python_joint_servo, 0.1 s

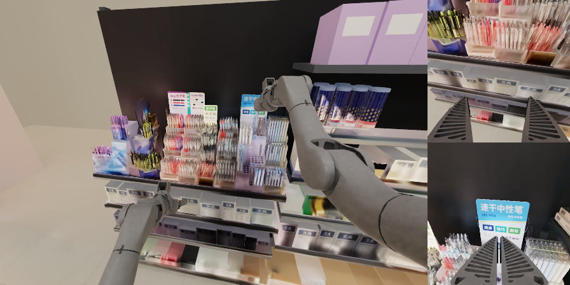R joints -9 1 0 -64 0 -59 -2, 792 -217 442, 92 0 -40, 0 -100 0, 5. L joints 67 0 0 -103 1 55 0, 533 221 44, 77 -1 -64, -1 -100 0, 119. Base. Camera -108 24 678, 90 -1 -44, -1 -100 -1
right.servo_j([-0.157, 0.026, -0.002, -1.126, -0.001, -1.031, -0.029])
right.gripper.move(0.005)
left.servo_j([1.166, -0.007, 0.008, -1.792, 0.010, 0.968, -0.007])
left.gripper.move(0.119)
base.move(0.000, 0.000, 0.000)

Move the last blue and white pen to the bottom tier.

right.servo_j([-0.185, 0.032, -0.002, -1.241, -0.001, -1.106, -0.034])
right.gripper.move(0.001)
